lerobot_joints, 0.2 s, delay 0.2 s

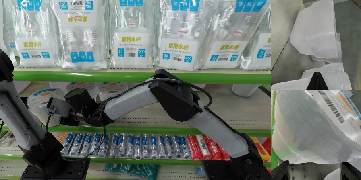R joints 77 144 107 16 18 -34, 201 347 87, 49 80 -33, 76 -21 62, 62. L joints 69 100 47 -32 77 5, 251 505 106, 92 -33 -22, 14 -25 96, 0. Camera -251 32 512, 82 2 -57, 2 -100 0
{"right_j1.pos": 77.1, "right_j2.pos": 144.3, "right_j3.pos": 107.1, "right_j4.pos": 16.4, "right_j5.pos": 17.7, "right_j6.pos": -34.4, "right_grip.pos": 63, "left_j1.pos": 68.9, "left_j2.pos": 99.6, "left_j3.pos": 47.2, "left_j4.pos": -32.2, "left_j5.pos": 77.3, "left_j6.pos": 5.5, "left_grip.pos": 0}

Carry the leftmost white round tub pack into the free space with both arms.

{"right_j1.pos": 78.1, "right_j2.pos": 142.7, "right_j3.pos": 107.0, "right_j4.pos": 17.5, "right_j5.pos": 14.3, "right_j6.pos": -35.5, "right_grip.pos": 64, "left_j1.pos": 69.3, "left_j2.pos": 99.1, "left_j3.pos": 47.2, "left_j4.pos": -35.4, "left_j5.pos": 76.6, "left_j6.pos": 7.8, "left_grip.pos": 0}
